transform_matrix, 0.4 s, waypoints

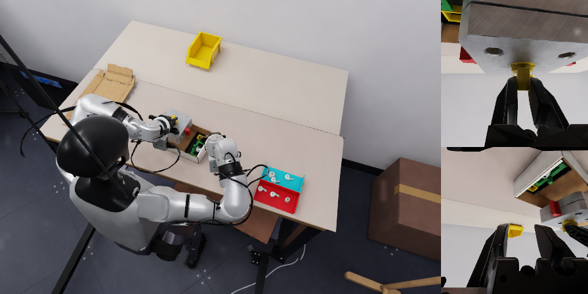R 301 -148 153, 60 37 -71, -51 86 2, 33. L 331 25 123, 76 6 -65, -8 100 1, 12. Camera -145 -360 937, 46 19 -86, 38 -92 0
right matrix: -0.619 -0.506 0.600 0.301 -0.351 0.862 0.365 -0.148 -0.703 0.015 -0.711 0.153; gripper: 0.033
left matrix: -0.645 -0.078 0.760 0.331 -0.045 0.997 0.065 0.025 -0.763 0.008 -0.647 0.123; gripper: 0.012

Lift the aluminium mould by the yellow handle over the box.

right matrix: -0.619 -0.507 0.600 0.301 -0.352 0.862 0.365 -0.148 -0.702 0.015 -0.712 0.153; gripper: 0.032
left matrix: -0.658 -0.075 0.749 0.328 -0.042 0.997 0.063 0.025 -0.752 0.010 -0.659 0.118; gripper: 0.000
